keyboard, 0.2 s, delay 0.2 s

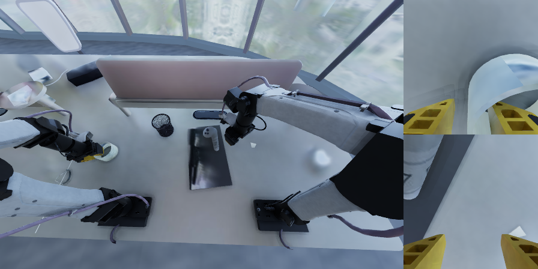R 157 475 226, 4 100 -3, 80 -1 60, 53. L -515 533 160, 2 100 0, 88 -1 48, 31. Camera 560, 0 89 45, 100 0 0

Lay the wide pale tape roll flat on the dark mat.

R> d21 f3 s1 q5
